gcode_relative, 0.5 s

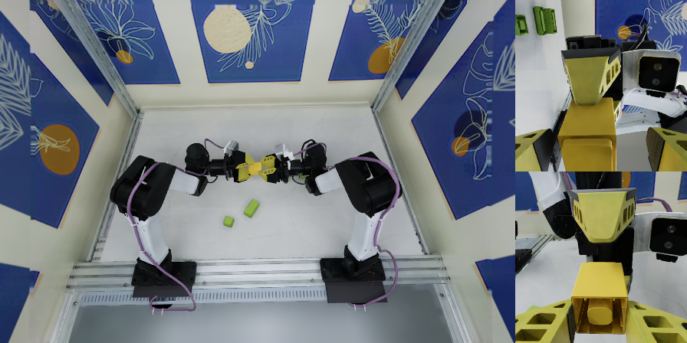R 310 -14 153, 0 100 -2, 100 0 -7, 30. L 313 14 161, -2 -100 -1, 2 -1 100, 63. Camera -113 -5 851, 51 0 -86, -2 -100 -1

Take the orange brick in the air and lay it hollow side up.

T1 G91 G1 X1.1 Y-15.2 Z14.2 A-14.5 B-0.1 C1.2 S24.2
T2 G91 G1 X-15.0 Y35.8 Z-0.3 A15.3 B-0.2 C-2.1 S63.3
